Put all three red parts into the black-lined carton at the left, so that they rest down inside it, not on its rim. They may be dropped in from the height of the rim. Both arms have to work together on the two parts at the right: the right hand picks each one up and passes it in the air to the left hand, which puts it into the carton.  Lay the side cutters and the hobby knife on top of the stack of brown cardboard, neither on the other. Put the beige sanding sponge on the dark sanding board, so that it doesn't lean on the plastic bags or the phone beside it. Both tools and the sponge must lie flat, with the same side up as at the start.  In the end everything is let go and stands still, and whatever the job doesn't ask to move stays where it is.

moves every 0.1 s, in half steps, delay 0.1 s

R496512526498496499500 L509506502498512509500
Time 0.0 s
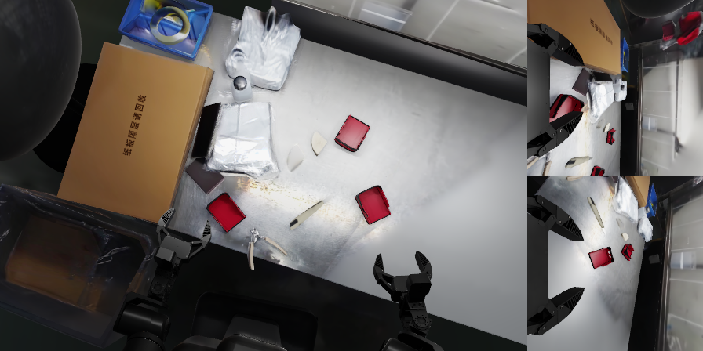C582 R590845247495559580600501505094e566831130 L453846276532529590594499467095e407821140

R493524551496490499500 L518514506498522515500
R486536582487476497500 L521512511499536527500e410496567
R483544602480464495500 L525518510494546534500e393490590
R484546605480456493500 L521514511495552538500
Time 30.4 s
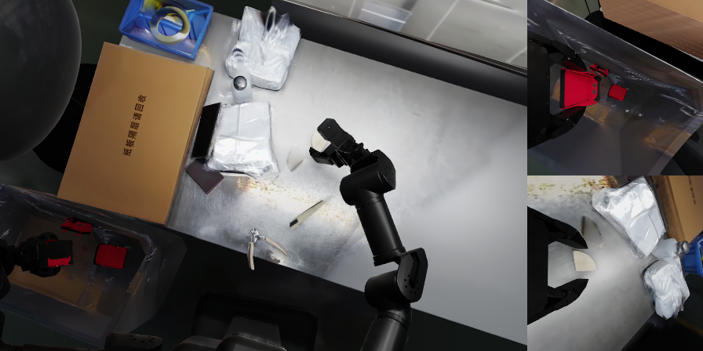C582 R542871327462584538570500572067e573797223 L345880244510600501515499401077e363750201

hold
hold
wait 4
R498504500 L500500500500500500519
R495508497500498500500 L500498500500500500519
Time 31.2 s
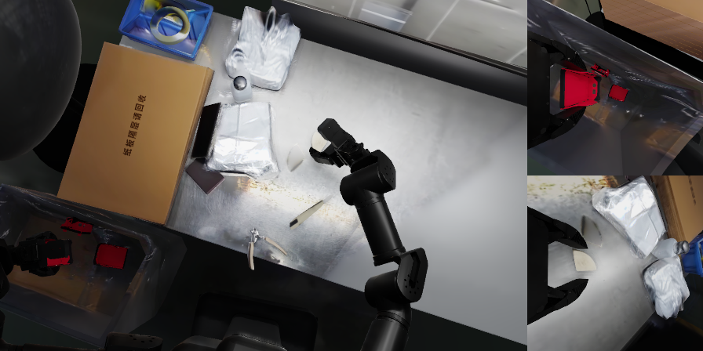C582 R543871327462584538570499572067e573797223 L344880244509600501515500401077e363750201

R493512496 L500498500500500500516
R490514494 L500498500500500500508
R492514494
R495514495
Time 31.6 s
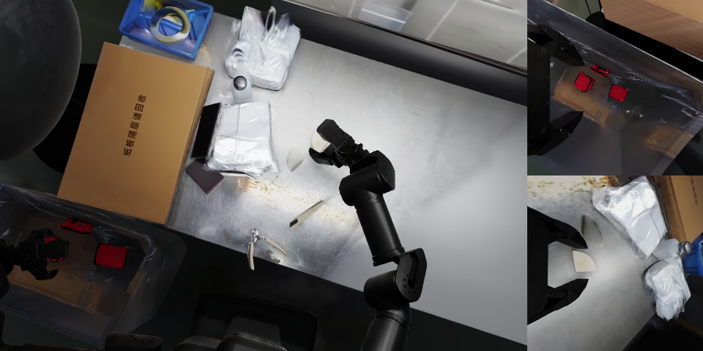C582 R542873327462584538569499572067e573798223 L344880244509600501515500401095e363750201

R495516497
R495514497
R495512497
R497510497
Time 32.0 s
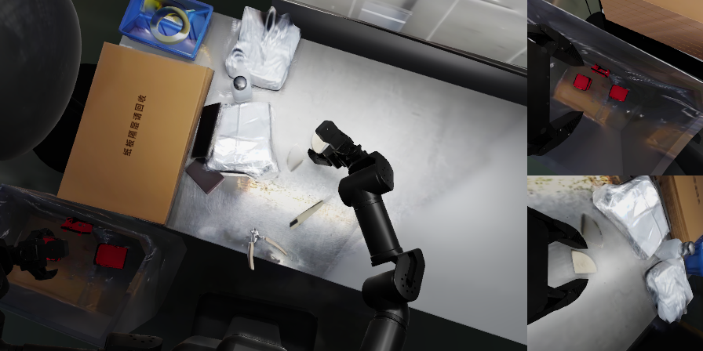C582 R541875327461584538569499572067e572798223 L344880244509600501515500401095e363750201

R497512497
R498512499
R498514499
R495512497
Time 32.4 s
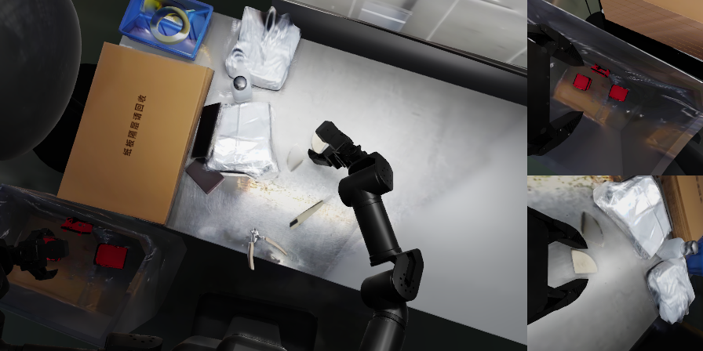C582 R541877327462584538569499572067e571799223 L344880244509600501515500401095e363750201

R497512495
R500500500
R500500500500500500500
hold
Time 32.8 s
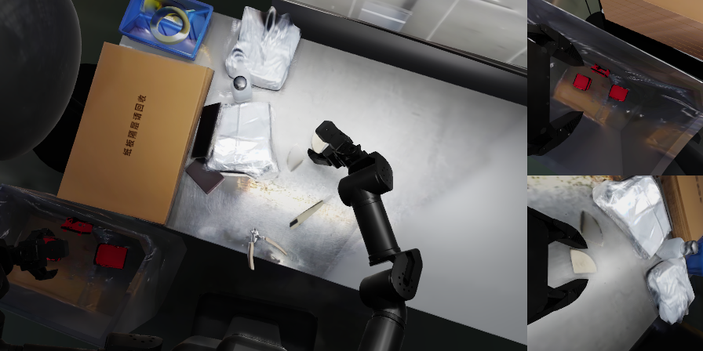C582 R541877327461584538569499572067e570799224 L344880244509600501515500401095e363750201

hold
R503498495500500500460
R505494495500500500460
R505496495500500500467
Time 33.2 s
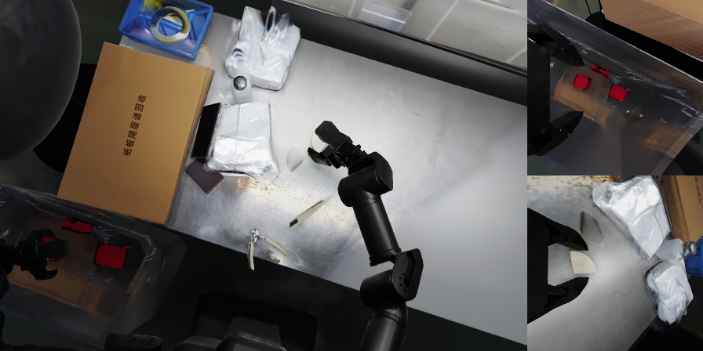C582 R541875327461583539569498573044e571799223 L344880244509600501515500401095e363750201

R505502495498500500484
R501502496498500500483
R501502498498502500483
hold
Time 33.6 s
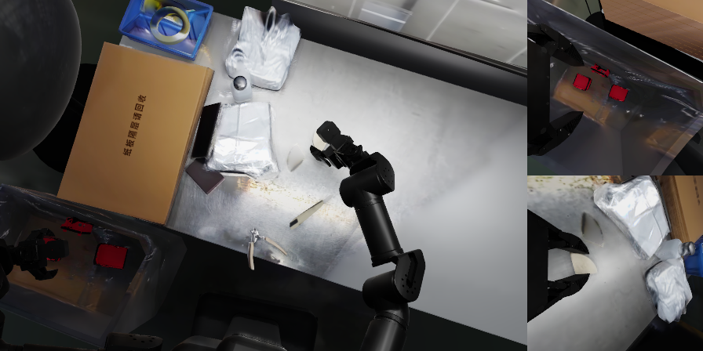C582 R542875327461584538569499573044e572799223 L344880244509600501515500401095e363750201

hold
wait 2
R498476499
R495452497
R456436489504498501490
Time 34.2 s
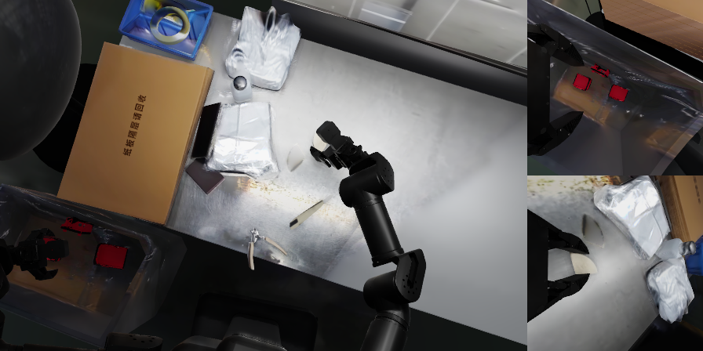C582 R542872326462585537570500572044e573799222 L344880244509600501515500401095e363750201

R418434480507496502490
R379450465505492505490
R376464460505494505490
R367476456504494507490
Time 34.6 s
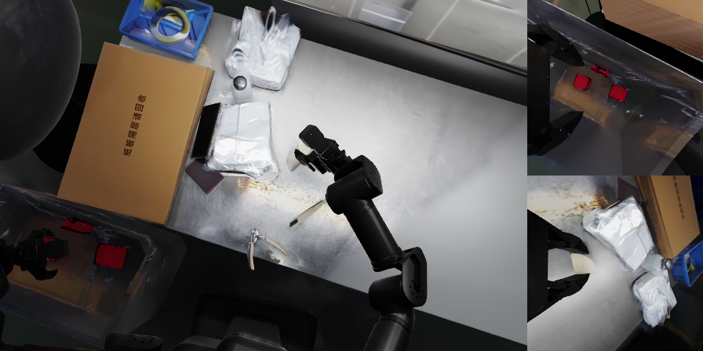C582 R523863320461583540569498573044e574801221 L344880244509600501515500401095e363750201

R362480455504494507490
R367484456504494507490
R365488456504494507490
R369496455504496507490
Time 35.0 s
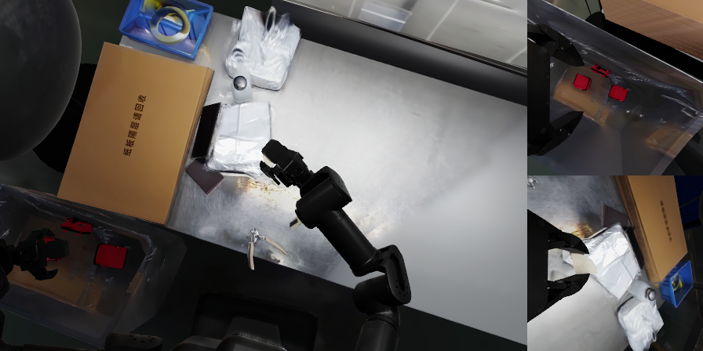C582 R498861311457580541567498575044e565808220 L344880244509600501515500401095e363750201

R366498454504494507490
R368506453504494507490
R371510457504496507490
R379526457503496505490
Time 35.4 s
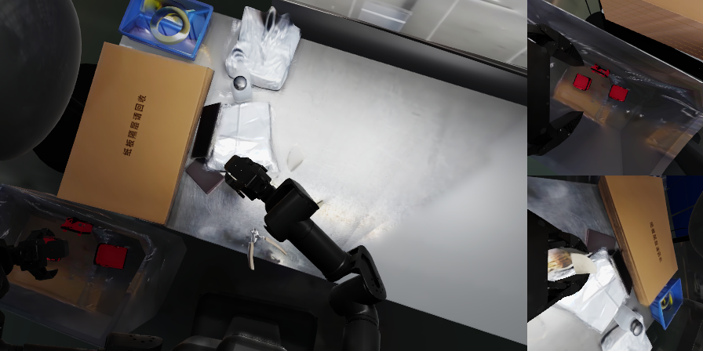C582 R471862302452577542565499576044e554811220 L344880244509600501515500401095e363750201

R393536463
R442544482504498499490
R484548500
R498532499
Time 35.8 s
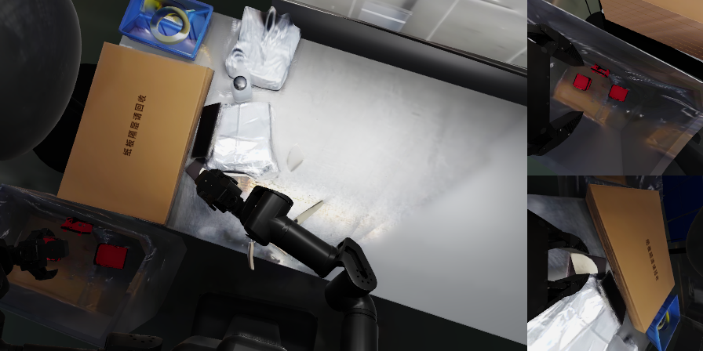C582 R456870297449575542563499577044e550807223 L344880244509600501515500401095e363750201

R502510501
R501496506
R501496504
R501496504
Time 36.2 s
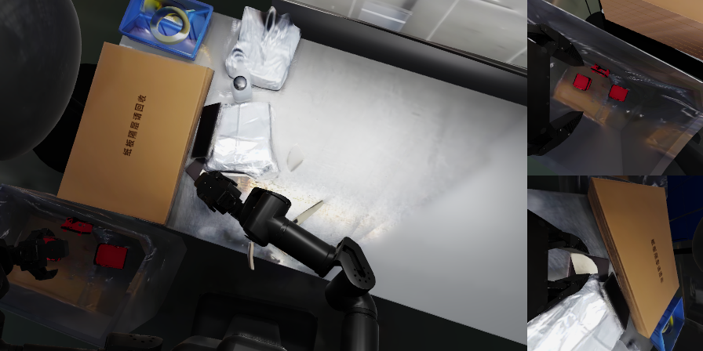C582 R456871297450576542563498577044e550807223 L344880244509600501515500401095e363750201

R501496504
R501498504
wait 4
R500508500
R500516498
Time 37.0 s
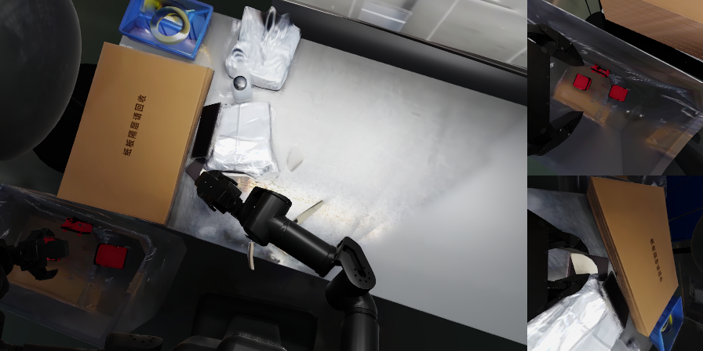C582 R456871297450575543563498577044e550807223 L344880244509600501515500401095e363750201

R501518496
R501516496
R500510498
R500506498
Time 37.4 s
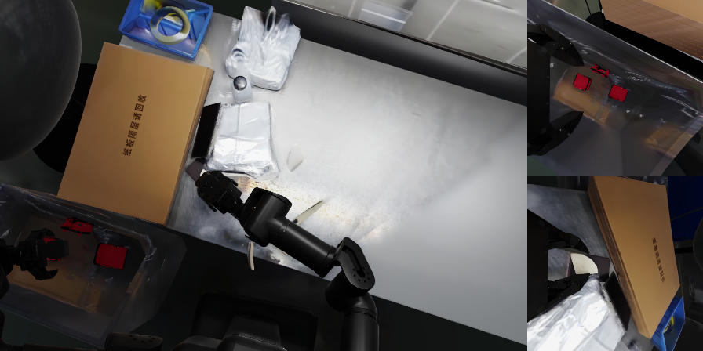C582 R456873297450575543563499577044e550807223 L344880244509600501515500401095e363750201

hold
hold
hold
R501502496
R500502492
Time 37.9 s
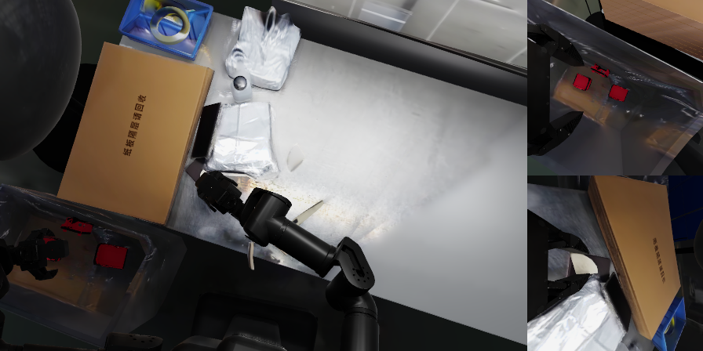C582 R456874297450575543564498577044e550807223 L344880244509600501515500401095e363748201

R500502492498500500514 L500472500
R499500494498498500513 L500446500
R499474496500500500510 L505426503500502500460
R500448498 L516424500500506500460
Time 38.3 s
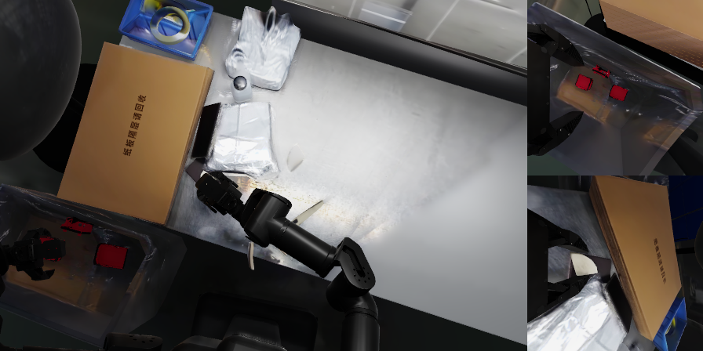C582 R457873296451576542564498577054e553807223 L345871244509600501514499401091e365742200

R528432489503508503540e546492501 L561440503500510500460
R564434477505516503540e576508482 L601458507500512498460
R601452466505522503532 L634476509501516496474
R605458452506522507515 L634480509501518498483
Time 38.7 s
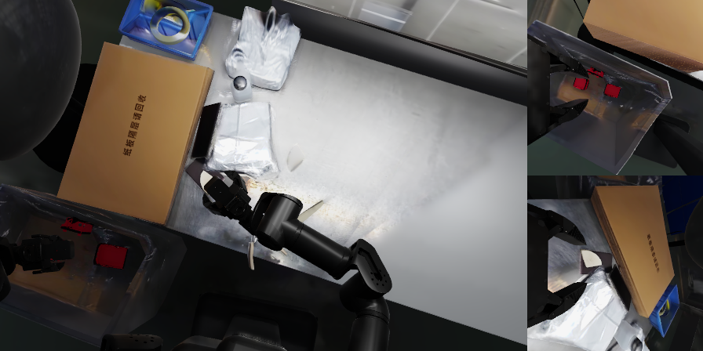C582 R469861292455574550572497569091e564808219 L361861245509600500507500400039e369731199

R617472449506524507500 L640486505500518498493
R615476450507524504500 L638490506500518498500e522474521
R613478450507526504500 L642492507500520498500e517486527
R615480450506526507500e576528396 L640494505500520498500
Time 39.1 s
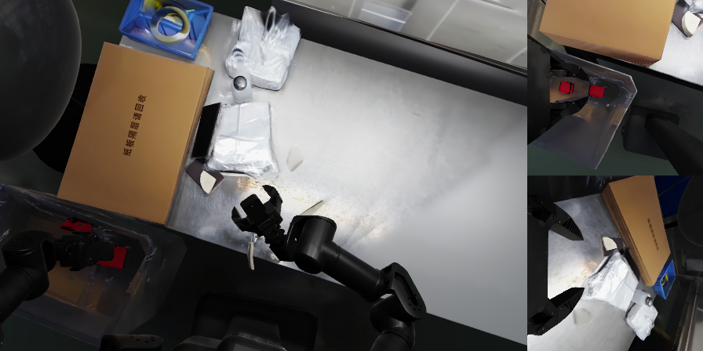C582 R494856283464570561584496555095e583814203 L388859247509600499495499400032e373726202

R617482449506526507500e572518388 L642496505499522496500
R621484448505526505500 L642498505499522496500
R619484449505524505500 L642500505500522498500
R621486450507524504500 L644500504499522496500
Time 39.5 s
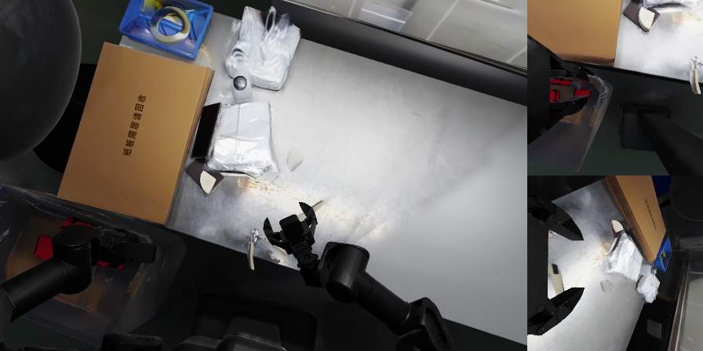C582 R519853274474567570593497538095e599813181 L414858248509600497481499402032e373732209

R619488449507522504500e567450384 L644502504499522496500
R618490447505520503500e562432387 L642502507501520496500
R621490448503520503500 L644504504501520496500
R623488450502518501500 L647508503499522496500e596520632
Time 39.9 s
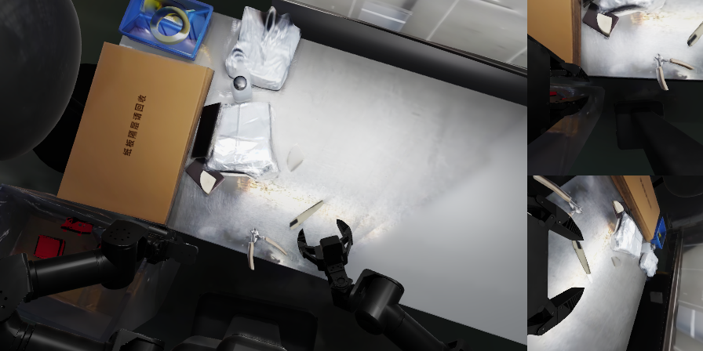C582 R544851264483563576598499522095e613797161 L440858249511599496469500405032e377744226

R623490448502516501500 L654510504500524498500e626508635
R621492448502514501500 L650512505500522498500
R620496444500510500500 L638514508500520498500
R622498444500510498500 L637514510500518498500
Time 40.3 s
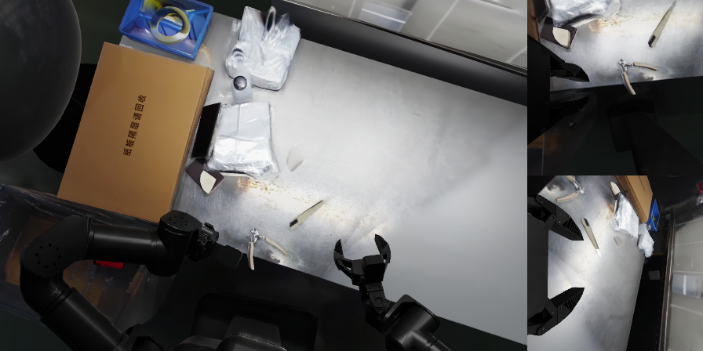C582 R569847255490559580599500512095e620764154 L470860250511599494454499411032e400746247

R620500444498510499500e480366534 L636518508500516498500
R613498448498508500500e478404520 L637520510501516498500
R589500461498506499500 L626528509500514498500
R567500470498506499500 L618534509500514498500
